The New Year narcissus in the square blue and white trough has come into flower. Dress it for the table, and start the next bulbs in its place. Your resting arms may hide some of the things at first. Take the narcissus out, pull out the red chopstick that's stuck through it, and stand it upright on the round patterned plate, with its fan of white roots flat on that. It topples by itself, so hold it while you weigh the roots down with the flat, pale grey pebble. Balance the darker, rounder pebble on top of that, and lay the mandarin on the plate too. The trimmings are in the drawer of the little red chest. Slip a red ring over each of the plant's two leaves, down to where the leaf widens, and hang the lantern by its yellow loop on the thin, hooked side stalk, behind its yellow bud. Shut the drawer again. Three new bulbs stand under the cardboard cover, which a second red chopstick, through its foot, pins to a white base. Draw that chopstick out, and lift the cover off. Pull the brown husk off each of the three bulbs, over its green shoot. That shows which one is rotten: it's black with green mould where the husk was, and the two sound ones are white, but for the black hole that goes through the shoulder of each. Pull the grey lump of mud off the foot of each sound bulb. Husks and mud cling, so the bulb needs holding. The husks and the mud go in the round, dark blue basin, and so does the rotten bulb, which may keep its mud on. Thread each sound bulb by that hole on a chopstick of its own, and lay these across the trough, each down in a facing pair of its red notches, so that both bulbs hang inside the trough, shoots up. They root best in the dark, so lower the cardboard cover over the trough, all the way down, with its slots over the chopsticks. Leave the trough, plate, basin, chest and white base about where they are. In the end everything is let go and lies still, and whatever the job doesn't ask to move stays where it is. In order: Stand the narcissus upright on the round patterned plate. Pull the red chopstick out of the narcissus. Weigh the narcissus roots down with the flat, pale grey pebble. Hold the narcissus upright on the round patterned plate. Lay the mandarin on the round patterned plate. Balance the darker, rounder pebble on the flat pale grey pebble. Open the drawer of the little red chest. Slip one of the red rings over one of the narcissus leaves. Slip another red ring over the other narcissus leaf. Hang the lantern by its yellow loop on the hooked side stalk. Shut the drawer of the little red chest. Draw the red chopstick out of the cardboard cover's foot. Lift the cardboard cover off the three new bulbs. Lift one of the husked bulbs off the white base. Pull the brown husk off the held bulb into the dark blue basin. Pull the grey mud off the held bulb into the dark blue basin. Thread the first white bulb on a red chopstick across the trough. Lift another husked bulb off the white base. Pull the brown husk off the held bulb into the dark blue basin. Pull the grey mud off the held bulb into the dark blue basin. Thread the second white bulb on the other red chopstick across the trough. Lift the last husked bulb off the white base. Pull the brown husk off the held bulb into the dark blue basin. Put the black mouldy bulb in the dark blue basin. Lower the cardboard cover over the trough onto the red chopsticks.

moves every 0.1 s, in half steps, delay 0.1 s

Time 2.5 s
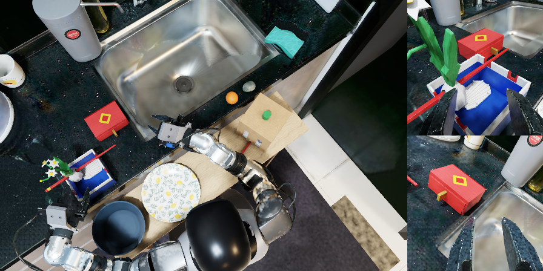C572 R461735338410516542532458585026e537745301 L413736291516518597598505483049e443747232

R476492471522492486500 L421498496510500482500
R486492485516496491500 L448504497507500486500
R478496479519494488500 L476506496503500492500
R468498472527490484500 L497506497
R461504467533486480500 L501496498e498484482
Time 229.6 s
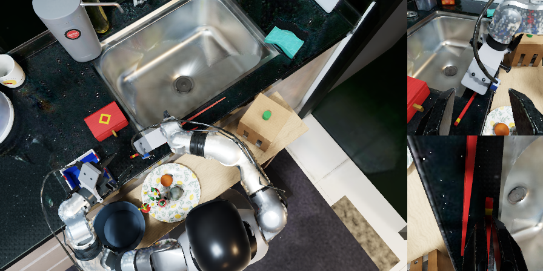C572 R475759339486596526446471579006e518705307 L450718306560525576579498439054e435732239

R497492508
R496492505
R495492507
R495492507
R497492508
R498492506
R496492505
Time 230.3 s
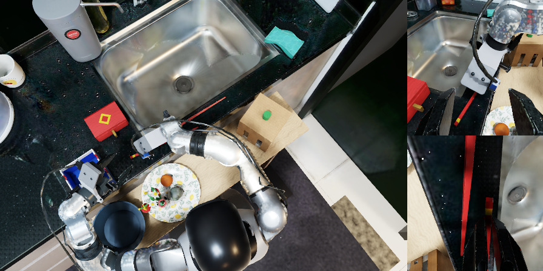C572 R475759339486596526446471579006e518705306 L450718306560525576579498439054e435732239

R496492505
R495492507
R495492507
R497492508
R496492505
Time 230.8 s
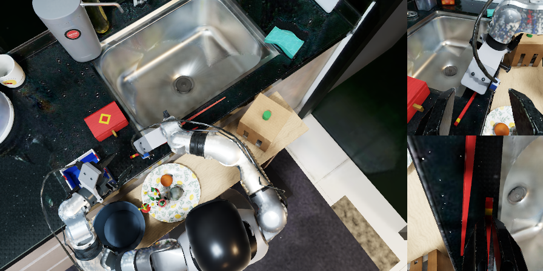C572 R475759339486596526446471579006e518705306 L450718306560525576579498439054e435732239

R496492505
R496492505
R496492505
R496492505
R496492505
R496492505
R496492505
R495492507
R495492507
R497492508
R498492506
R496492505
R496492505
R495492507
R495492507
R495498507
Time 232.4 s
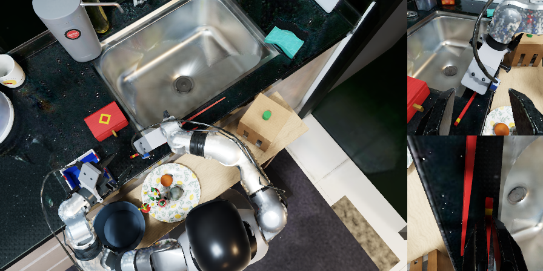C572 R475759339486596526446471579006e518706306 L450718306560525576579498439054e435732239

R495504507
R495508509
R497508509
R497508509
R497508509
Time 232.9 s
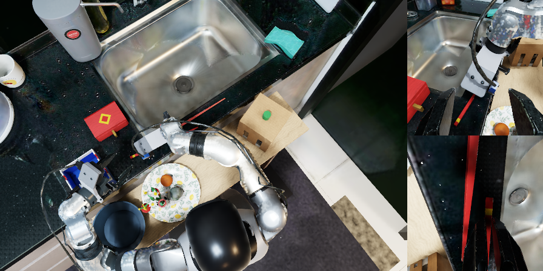C572 R475762339486596526446471579006e518707306 L450718306560525576579498439054e435732239

R495504509
R495498507
R497494508506500502514
R497494508504500501511
R496496505504498501507
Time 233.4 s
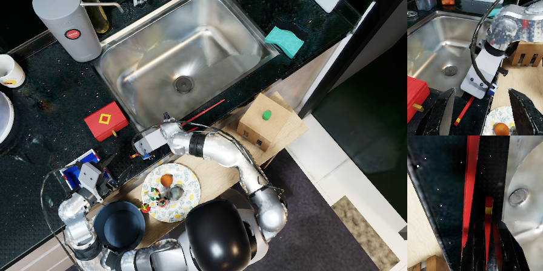C572 R475763339486595526446470579016e517708306 L450718306560525576579498439054e435732239

R496494505
R496494505
R496494505
R496494505
R496494505
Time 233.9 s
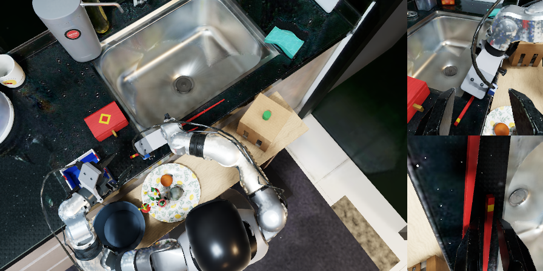C572 R475763339486595527446470579016e518707307 L450718306560525576579498439054e435732239

R496494505
R496494505
R496494505
R496494505
R498494506
R499494504
R497496501
R499496502
R499496502
R497496501
R497496501
R499496502
R499496502
R497496501
R499496502
R499496502
R499496502
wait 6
R505466491501502504500
R512436483501506509500
R517442476497510522500
R518464479495514532500
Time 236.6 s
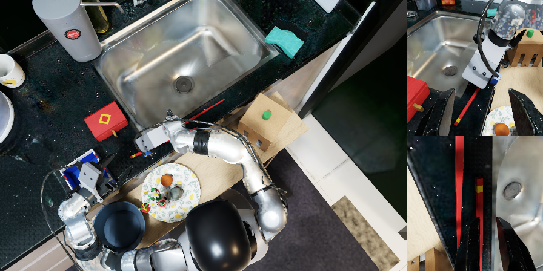C572 R477755340482594530451465580016e524704309 L450718306560525576579498439054e435732239

R519478481495514539500
R523484483495516539500
R524482481494514540528
R524480479496514543528
R529476478495514545516
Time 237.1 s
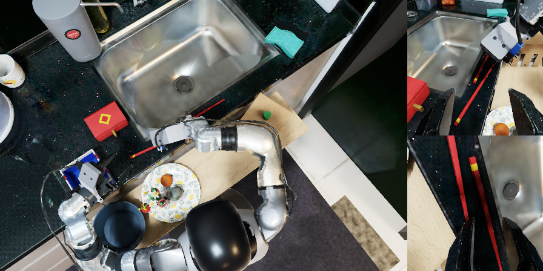C572 R485751340461586533476456587042e541707313 L450718306560525576579498439054e435732239

R534472482497516545500
R536466483497514545500
R539464484497514545500
R546462489495516545500
R548464489493516544500
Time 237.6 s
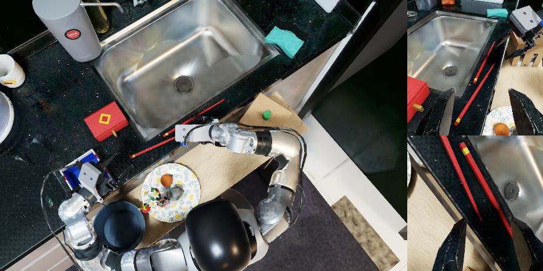C572 R497748338442573537504457590044e560717310 L450718306560525576579498439054e435732239

R552458497495516545500
R558458503494518542500
R561460509494516542500
R562460511494516540500
R544464509500510532500
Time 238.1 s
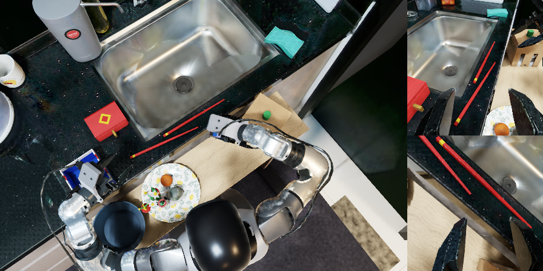C572 R512745340431558543531469590044e577722299 L450718306560525576579498439054e435732239

R546464514500508530500
R557470518498510531500
R565476521496512528500
R567470526503510529500
R571474527505508529500
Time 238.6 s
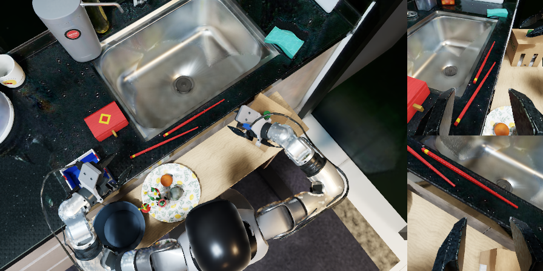C572 R524741343424545547543481588044e585725287 L450718306560525576579498439054e435732239

R579482528502508530500
R580488526504508531500
R582500520502508530500
R578508514503508527500
R554504508502506518500
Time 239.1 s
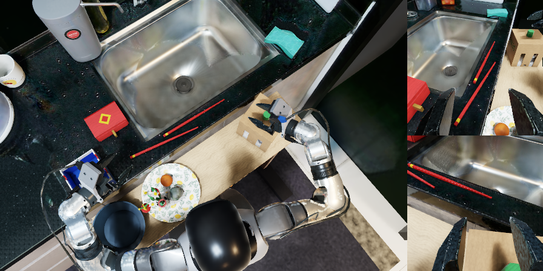C572 R542741350420526554554493584044e586731280 L450718306560525576579498439054e435732239

R544510501502504513500
R537514496502504513500
R537518496502504513500
R532514494500504511500
R527512495501502509500
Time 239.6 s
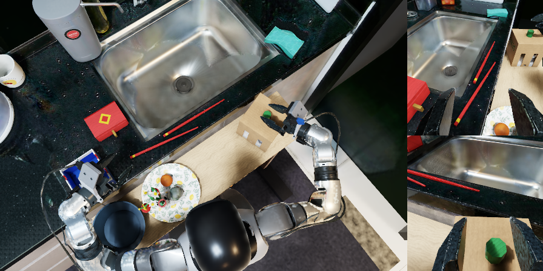C572 R549744350419518556556497582044e585735278 L450718306560525576579498439054e435732239

R522508493500502506500
R519506494500502506500
R517504495
R518506496502502507500
R517504495502502507500
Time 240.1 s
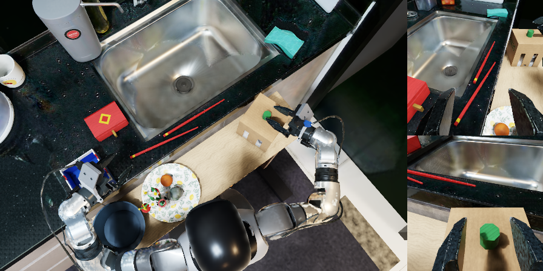C572 R553747350419515557558501582044e584736278 L450718306560525576579498439054e435732239

R510498495
R503492497
R501490496
R499490497
R499490497
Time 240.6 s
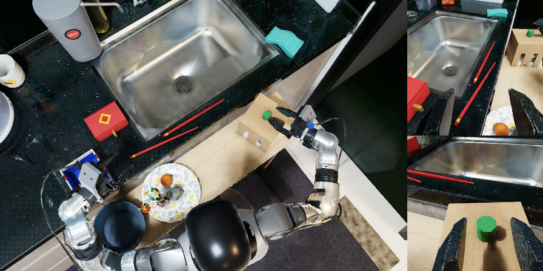C572 R554748350420513558559501581044e584737278 L450718306560525576579498439054e435732239

R499492496
R499492496
R499490496
R499490496
R499492497
R499492496
R499492496
R499492496
R499492496
R499492496
R499492496
R501496498
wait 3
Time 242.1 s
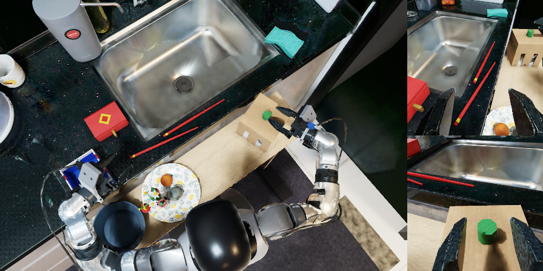C572 R554747350419513557558501581042e584737278 L450718306560525576579498439054e435732239

R495514502496500494492
R491528507493500491492
R488536509491498488495
R488532509493498489500
R491526507495500490500
R494516506496500492500
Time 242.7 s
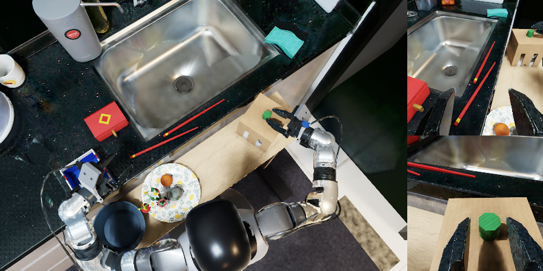C572 R552752350419520556557501582036e583737279 L450718306560525576579498439054e435732239

R494514506
R491514507
R493514508
R491516507
R494512506
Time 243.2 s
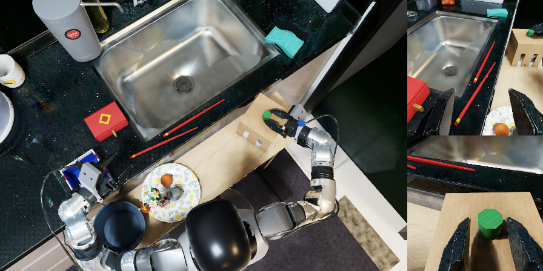C572 R551755351420522555557501582036e583738280 L450718306560525576579498439054e435732239

R494506504
R497502503
R495500502
R495500502
R495500502
R495500502
R495500502
R495500502
R495500502
R495500502
hold
